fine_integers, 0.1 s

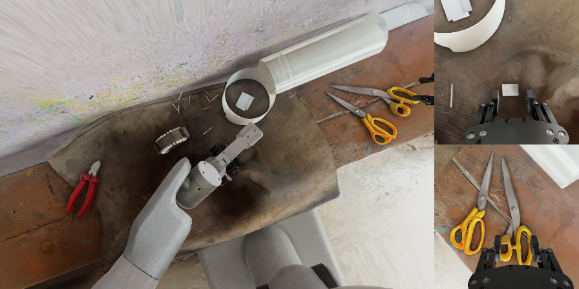R 319 -505 124, 34 38 -86, 75 -67 0, 41. L 334 14 31, 17 -38 -91, -92 -40 0, 38. Camera 318 56 767, 7 -3 -100, -34 -94 0
31912,-50549,12419,-25952,-11607,-7030,4115,33384,1357,3105,23979,-15722,5175,3833

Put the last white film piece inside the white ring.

31925,-50541,12428,-25958,-11610,-7030,4155,33600,1023,2875,23954,-15733,5204,3894
